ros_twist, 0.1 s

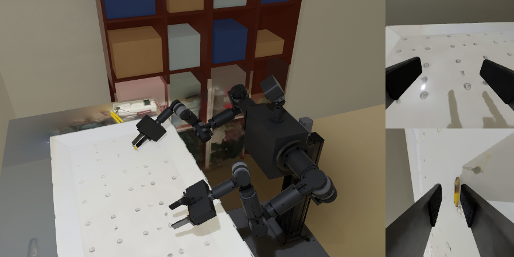R 716 -307 139, 78 8 -62, -60 -19 -77, 25. L 680 323 234, 84 -14 -52, -17 -99 1, 86. Base. Head -17 40. Camera 892 1180 1241, -26 -78 -56, -95 32 0

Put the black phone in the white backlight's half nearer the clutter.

right_twist: {linear: {x: -0.035, y: 0.009, z: 0.068}, angular: {x: -0.02, y: -0.08, z: 0.03}}
right_gripper: {position: 0.024}
left_twist: {linear: {x: 0.000, y: 0.000, z: 0.000}, angular: {x: 0.00, y: 0.00, z: 0.00}}
left_gripper: {position: 0.086}
cmd_vel: {linear: {x: 0.000, y: 0.000}, angular: {z: 0.00}}
head: {pan: 0.00, tilt: 0.00}
